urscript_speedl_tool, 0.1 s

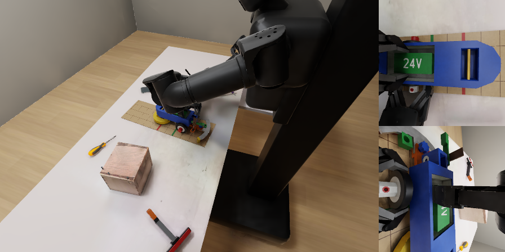R -2 814 830, -34 48 -81, -91 5 41, 72. L -31 737 795, 8 100 -4, 42 0 91, 40. Camera 851, 0 73 68, 100 0 0

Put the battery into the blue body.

speedl(in_tool([0.000, 0.000, 0.000, 0.00, 0.00, 0.00]), a=5) # right
rq_move(180) # right
speedl(in_tool([0.004, -0.001, 0.004, 0.00, 0.00, 0.00]), a=5) # left
rq_move(131) # left
